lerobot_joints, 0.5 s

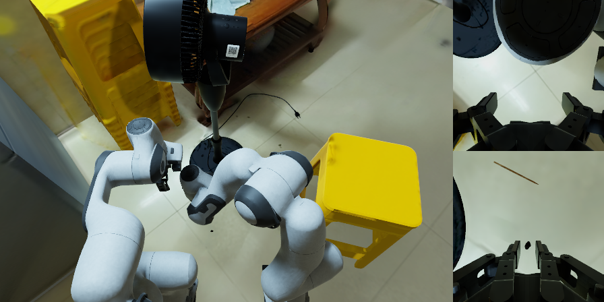R joints 24 21 21 -140 -21 159 118, 320 134 31, 0 0 -100, -99 17 0, 22. L joints 0 -41 1 -154 -1 113 44, 325 223 309, -1 -3 -100, -100 -4 1, 85. Camera -106 -16 1243, 50 2 -86, 0 -100 -2
{"right_j1.pos": 23.8, "right_j2.pos": 20.8, "right_j3.pos": 20.9, "right_j4.pos": -140.5, "right_j5.pos": -21.0, "right_j6.pos": 158.9, "right_j7.pos": 118.0, "right_grip.pos": 26, "left_j1.pos": 0.2, "left_j2.pos": -41.3, "left_j3.pos": 1.1, "left_j4.pos": -154.4, "left_j5.pos": -0.9, "left_j6.pos": 112.6, "left_j7.pos": 44.4, "left_grip.pos": 100}

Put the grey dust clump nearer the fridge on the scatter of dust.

{"right_j1.pos": 24.6, "right_j2.pos": 23.1, "right_j3.pos": 19.9, "right_j4.pos": -139.2, "right_j5.pos": -21.7, "right_j6.pos": 159.7, "right_j7.pos": 118.5, "right_grip.pos": 26, "left_j1.pos": 0.2, "left_j2.pos": -41.3, "left_j3.pos": 1.1, "left_j4.pos": -154.4, "left_j5.pos": -0.9, "left_j6.pos": 112.6, "left_j7.pos": 44.4, "left_grip.pos": 100}
